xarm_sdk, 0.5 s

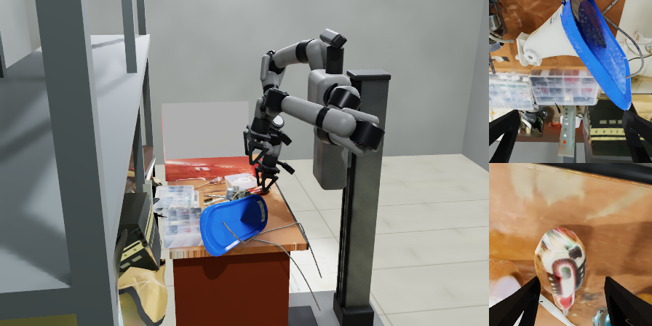R 221 -97 38, 26 7 -96, -22 97 1, 55. L 300 199 268, 30 0 -95, -5 100 -1, 89. Camera 465 1805 836, -8 -94 -34, -100 9 0
right.set_servo_cartesian([221.3, -97.2, 38.3, 179.3, 15.6, -167.3])
right.set_gripper_position(517)
left.set_servo_cartesian([299.6, 199.2, 268.3, -179.2, 17.5, -177.0])
left.set_gripper_position(838)

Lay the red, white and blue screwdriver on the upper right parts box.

right.set_servo_cartesian([222.3, -101.3, 26.7, 179.8, 15.5, -167.9])
right.set_gripper_position(523)
